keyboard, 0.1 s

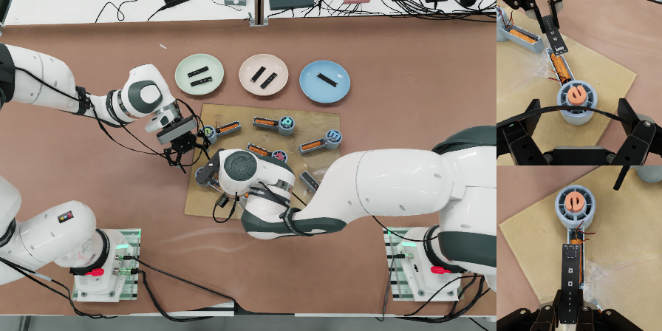R -83 941 243, -16 98 9, 59 2 81, 19. L -197 946 335, 40 62 -67, -86 0 -51, 89. Camera 1037, -3 94 34, 100 3 0

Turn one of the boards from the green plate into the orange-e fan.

R> x19
